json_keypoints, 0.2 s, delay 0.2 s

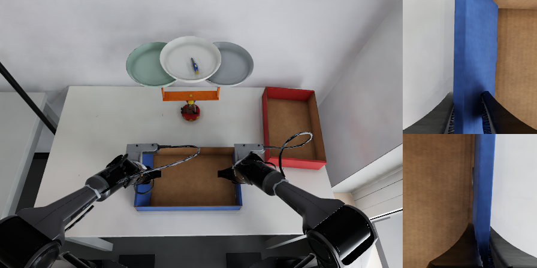R 283 -145 36, 19 1 -98, 2 -100 -1, 9. L 276 169 49, 27 1 -96, 5 -100 1, 25. Camera -3 1 850, 48 -3 -87, 1 -100 3
{"right": {"points": [259.9, -146.5, 153.4, 282.6, -130.9, 35.7, 283.3, -159.5, 35.5]}, "left": {"points": [243.4, 168.3, 164.6, 276.9, 146.6, 49.2, 274.5, 191.7, 48.9]}}

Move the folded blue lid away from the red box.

{"right": {"points": [260.2, -147.1, 147.8, 281.1, -136.9, 29.7, 281.3, -156.9, 29.7]}, "left": {"points": [244.9, 178.3, 152.5, 274.4, 166.9, 36.1, 273.6, 192.5, 36.2]}}
